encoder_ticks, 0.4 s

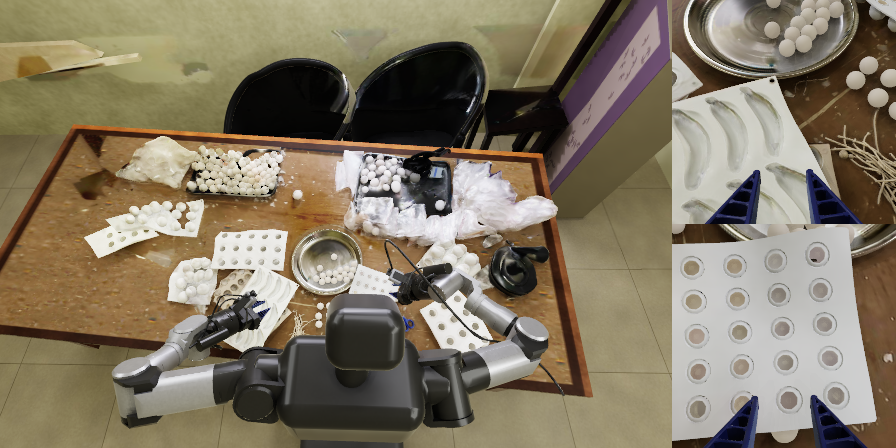R joints -32 -70 45 -111 -82 44 -122, 353 -166 94, 23 56 -79, 93 -38 0, 35. L joints 39 90 -5 -118 -5 -18 34, 276 298 135, 54 -58 -61, -73 -68 0, 31. Camera -90 9 1426, 48 3 -88, 1 -100 -2
1683,1248,2565,787,1115,2547,656,35,2492,3077,1990,707,1995,1848,2437,31

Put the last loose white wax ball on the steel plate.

1748,1190,2540,817,997,2524,491,36,2492,3077,1990,707,1995,1848,2437,30
